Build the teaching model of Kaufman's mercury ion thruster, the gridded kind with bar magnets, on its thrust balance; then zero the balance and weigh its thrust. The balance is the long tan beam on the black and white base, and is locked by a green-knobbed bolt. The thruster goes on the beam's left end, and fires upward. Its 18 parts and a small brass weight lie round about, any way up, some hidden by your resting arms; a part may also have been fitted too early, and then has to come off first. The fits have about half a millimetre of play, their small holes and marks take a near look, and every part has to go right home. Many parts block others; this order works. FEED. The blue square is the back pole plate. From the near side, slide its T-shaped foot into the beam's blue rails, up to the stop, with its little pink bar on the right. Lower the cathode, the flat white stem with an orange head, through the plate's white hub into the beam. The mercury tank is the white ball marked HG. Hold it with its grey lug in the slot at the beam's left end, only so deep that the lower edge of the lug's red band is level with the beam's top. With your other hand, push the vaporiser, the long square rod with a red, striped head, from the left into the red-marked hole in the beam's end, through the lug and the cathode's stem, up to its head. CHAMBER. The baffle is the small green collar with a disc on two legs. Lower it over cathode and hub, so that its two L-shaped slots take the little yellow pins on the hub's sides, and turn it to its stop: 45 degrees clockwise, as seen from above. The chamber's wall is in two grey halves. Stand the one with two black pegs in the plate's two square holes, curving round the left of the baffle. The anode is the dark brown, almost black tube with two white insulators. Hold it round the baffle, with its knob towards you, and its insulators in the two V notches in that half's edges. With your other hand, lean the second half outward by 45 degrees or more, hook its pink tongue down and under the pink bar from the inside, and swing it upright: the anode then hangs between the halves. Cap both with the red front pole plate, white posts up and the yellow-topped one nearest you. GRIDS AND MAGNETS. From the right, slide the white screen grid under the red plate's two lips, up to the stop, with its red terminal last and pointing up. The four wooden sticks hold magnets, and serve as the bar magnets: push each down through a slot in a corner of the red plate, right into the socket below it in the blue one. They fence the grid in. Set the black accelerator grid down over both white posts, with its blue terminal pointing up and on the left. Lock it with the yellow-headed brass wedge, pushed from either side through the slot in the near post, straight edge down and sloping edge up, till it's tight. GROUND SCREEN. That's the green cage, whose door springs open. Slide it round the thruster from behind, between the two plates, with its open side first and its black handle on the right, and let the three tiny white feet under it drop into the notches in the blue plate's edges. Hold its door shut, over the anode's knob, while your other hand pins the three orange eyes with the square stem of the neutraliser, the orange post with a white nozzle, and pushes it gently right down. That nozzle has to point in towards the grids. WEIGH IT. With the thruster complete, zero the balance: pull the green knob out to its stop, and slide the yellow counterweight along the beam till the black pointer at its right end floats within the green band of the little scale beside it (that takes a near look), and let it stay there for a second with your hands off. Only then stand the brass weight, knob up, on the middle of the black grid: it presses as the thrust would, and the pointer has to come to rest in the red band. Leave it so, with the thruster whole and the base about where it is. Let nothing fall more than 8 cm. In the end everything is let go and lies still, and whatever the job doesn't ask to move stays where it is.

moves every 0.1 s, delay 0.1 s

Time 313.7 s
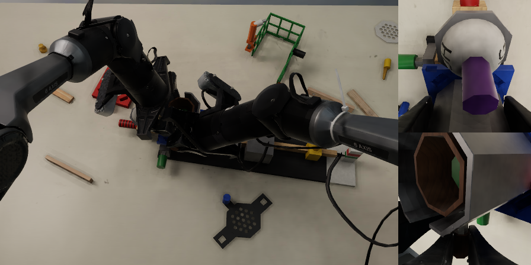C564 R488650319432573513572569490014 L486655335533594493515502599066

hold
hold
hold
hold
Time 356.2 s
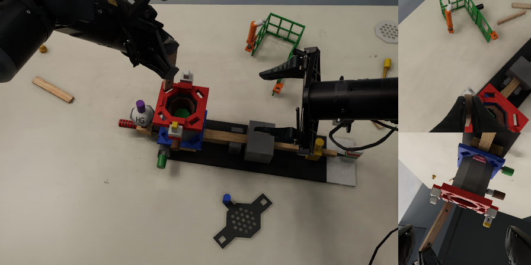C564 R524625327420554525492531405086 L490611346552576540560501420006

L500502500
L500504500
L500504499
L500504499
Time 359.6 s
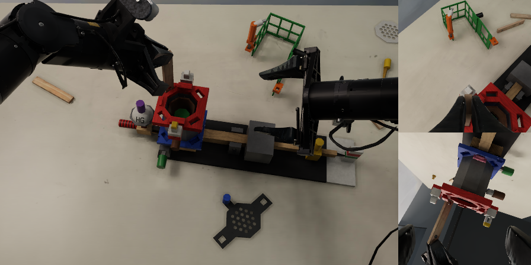C564 R524625327420554525492531405086 L488614344559567546560501420007

L500497499
L500499500
hold
hold
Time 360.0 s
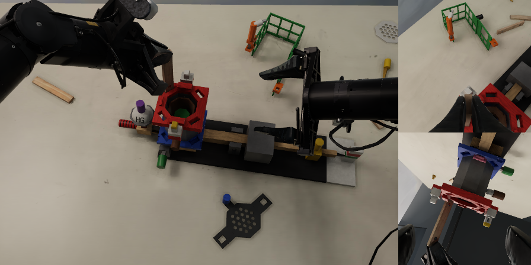C564 R524625327420554525492531405086 L488613344559566546560502420007

L500502500501501499490
L499503499
L499508499501501499495
L499512499502501498495
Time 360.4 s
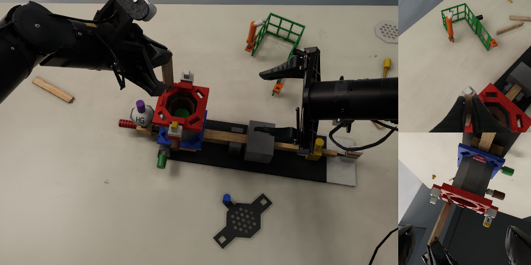C564 R524625327420554525492531405086 L487614344560566546560501420007

L499517499
L499521500
L500523501
L500525501
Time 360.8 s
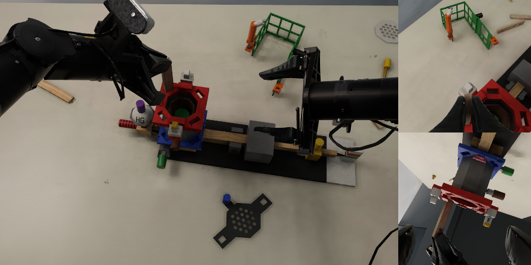C564 R524625327420554525492531405086 L487619343561563547560502420007

L500527501
L500528501
L500524501
L500520501498500500495
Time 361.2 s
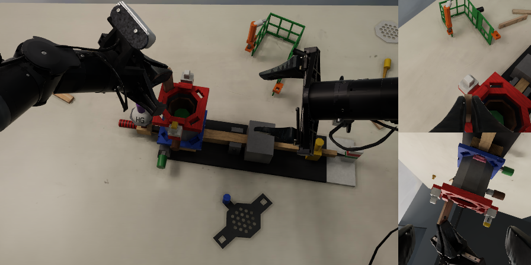C564 R524625327420554525492531405086 L487626343561563548560502420007

L500514501
L500509500
L500507500
L500506500
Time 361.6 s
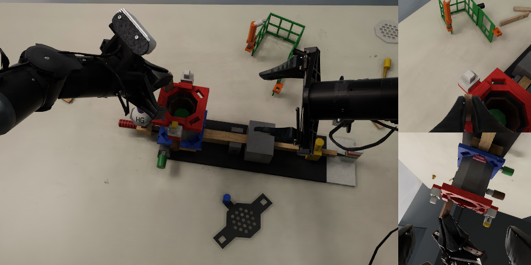C564 R524625327420554525492531405086 L487628344562563548560501420007

L500507500
L500506500
L500505500
L500504500
hold
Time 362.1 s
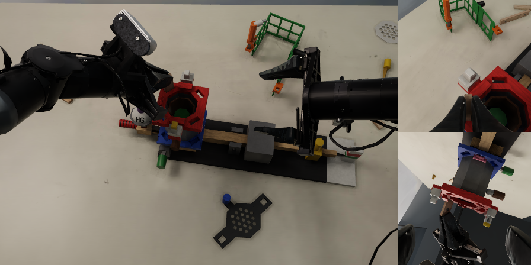C564 R524625327420554525492531405086 L487630344561563547560501420006

hold
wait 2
L501501499
L502503498
L502504499
